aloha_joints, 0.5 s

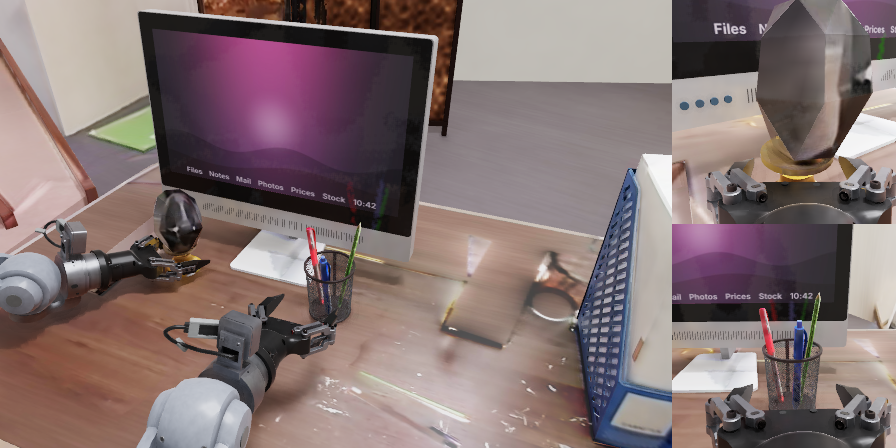R joints -76 60 15 116 26 -15 6, 516 -160 88, 94 25 -24, 26 -97 0, 89. L joints 47 -41 27 -101 -47 -9 -32, 558 156 24, 94 -25 -23, -26 -97 1, 89. Camera 53 -554 637, 67 50 -55, 59 -80 0
[0.826, -0.709, 0.465, -1.756, -0.820, -0.165, -0.556, 0.99, -1.324, 1.047, 0.261, 2.024, 0.457, -0.267, 0.112, 0.99]

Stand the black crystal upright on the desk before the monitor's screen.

[0.927, -0.594, 0.469, -1.895, -0.799, -0.216, -0.623, 1.00, -1.324, 1.047, 0.261, 2.024, 0.457, -0.267, 0.112, 1.00]
